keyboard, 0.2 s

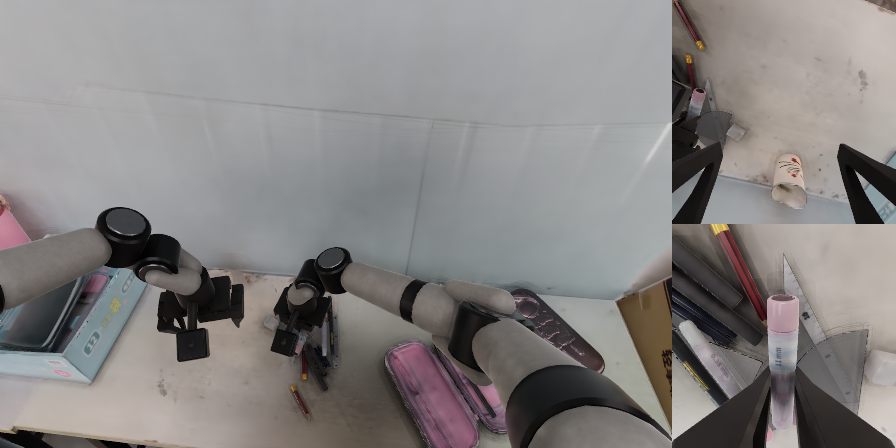R -80 772 460, -1 100 0, -95 -1 31, 16. L -231 621 378, 1 100 0, -99 1 -17, 89. Camera 792, -1 70 71, 100 2 0

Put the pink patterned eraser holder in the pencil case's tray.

R> a6 r18 s2 x11
